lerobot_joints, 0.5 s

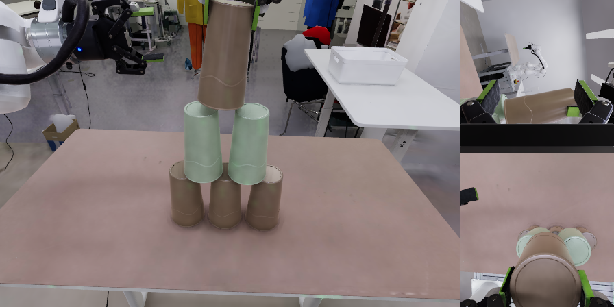R joints 18 -8 32 -82 -5 91 53, 364 7 478, 29 10 -95, -1 -99 -11, 70. L joints -11 -19 10 -134 -95 99 39, 473 152 426, 14 -99 6, -18 4 98, 83. Camera -79 4 555, 79 -1 -61, 1 -100 3
{"right_j1.pos": 18.1, "right_j2.pos": -7.5, "right_j3.pos": 32.5, "right_j4.pos": -82.1, "right_j5.pos": -5.3, "right_j6.pos": 91.3, "right_j7.pos": 53.0, "right_grip.pos": 84, "left_j1.pos": -10.6, "left_j2.pos": -19.3, "left_j3.pos": 9.9, "left_j4.pos": -133.8, "left_j5.pos": -95.0, "left_j6.pos": 99.3, "left_j7.pos": 38.6, "left_grip.pos": 100}

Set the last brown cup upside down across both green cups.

{"right_j1.pos": 19.9, "right_j2.pos": -1.7, "right_j3.pos": 36.4, "right_j4.pos": -75.5, "right_j5.pos": -14.2, "right_j6.pos": 84.4, "right_j7.pos": 56.2, "right_grip.pos": 36, "left_j1.pos": -10.6, "left_j2.pos": -19.3, "left_j3.pos": 9.9, "left_j4.pos": -133.7, "left_j5.pos": -95.0, "left_j6.pos": 99.3, "left_j7.pos": 38.6, "left_grip.pos": 100}
